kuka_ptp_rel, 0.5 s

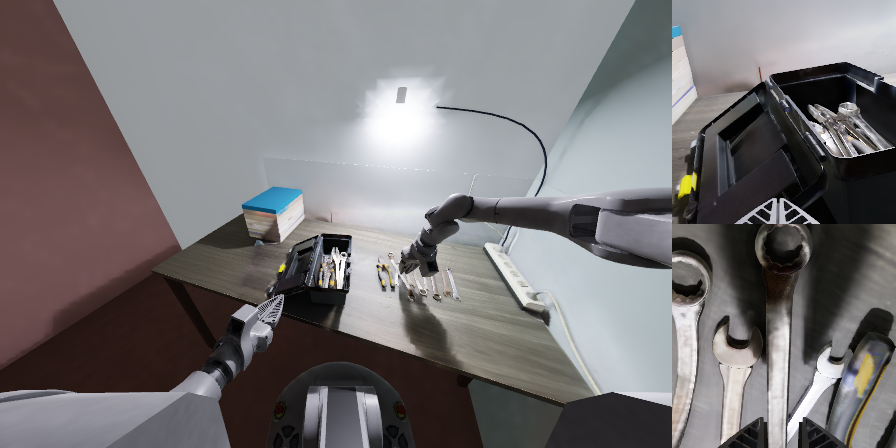R joints 14 -53 -104 -81 -62 45 28, 482 -278 56, 34 5 -94, -13 99 1, 17. L joints 124 11 -7 -133 -1 4 -13, 280 201 130, 93 -25 -28, -30 -95 -14, 0. Base. Camera -119 25 652, 86 0 -51, 0 -100 1

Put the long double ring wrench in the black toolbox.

R: PTP_REL {A1 -0.78, A2 -0.04, A3 -0.37, A4 0.17, A5 -0.91, A6 -0.88, A7 -0.60}
R: GRIP(18.9)
